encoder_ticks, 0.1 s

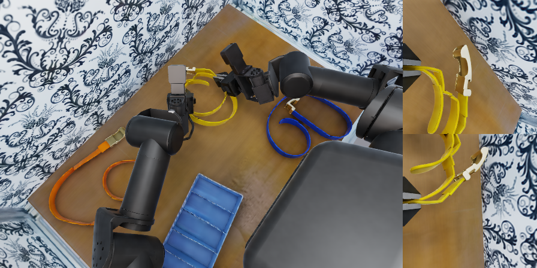R joints 17 -46 4 -124 -66 38 -39, 406 -310 101, 72 -5 -70, -6 -100 0, 6. L joints -48 5 -68 -80 57 47 22, 463 -188 102, 46 -54 -71, -76 -65 1, 6. Camera 176 51 840, 19 -22 -96, -76 -65 0
2247,1526,2089,636,1296,2479,1600,6,1507,2105,1270,1134,2696,2587,2303,6

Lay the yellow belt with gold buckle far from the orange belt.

2198,1559,2155,735,1366,2443,1655,0,1513,2072,1230,1258,2639,2501,2234,0
